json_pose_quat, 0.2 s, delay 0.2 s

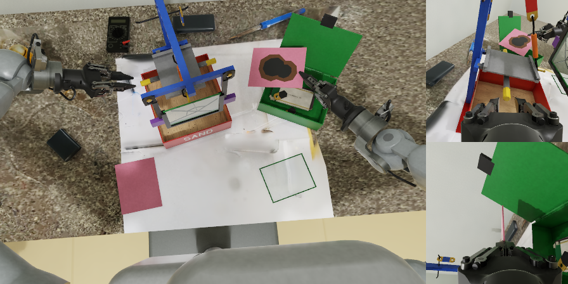R 520 -268 165, 79 57 -22, -5 -30 -95, 3. L 525 194 175, 9 -87 -48, -93 -25 27, 29. Camera 129 1 1044, 24 -2 -97, -7 -100 0
{"right": {"position": [0.520, -0.268, 0.165], "rotation": [0.522, -0.728, 0.282, -0.343], "gripper": 0.003}, "left": {"position": [0.525, 0.194, 0.175], "rotation": [0.396, 0.721, -0.469, 0.322], "gripper": 0.029}}

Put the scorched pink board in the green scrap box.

{"right": {"position": [0.487, -0.301, 0.139], "rotation": [0.456, -0.738, 0.330, -0.372], "gripper": 0.000}, "left": {"position": [0.525, 0.193, 0.175], "gripper": 0.030}}
